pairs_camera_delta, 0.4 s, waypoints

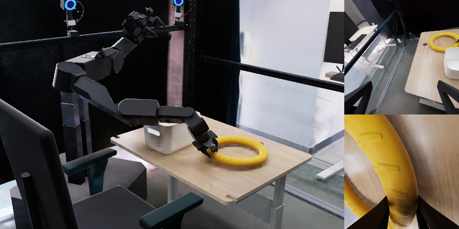R 178 174 1770, 44 75 50, -82 56 -11, 35. L -64 -447 2160, 86 48 -16, -45 58 -68, 99. Camera 804, 0 -94 -34

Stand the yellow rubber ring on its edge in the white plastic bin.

R: position x=-10 y=-168 z=-62 rotation rx=-13.6 ry=-8.6 rz=-11.2 grip=-35 | L: grip=-1
